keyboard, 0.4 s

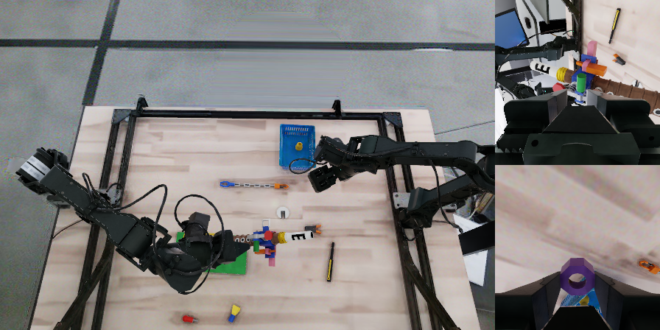R 251 964 411, -14 96 24, -89 -1 -45, 36. L -12 773 152, 86 46 21, -47 88 2, 22. Camera 1045, 0 91 42, 100 0 0

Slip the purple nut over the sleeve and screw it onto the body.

R> a8 r17 s3 i7 q15 x36
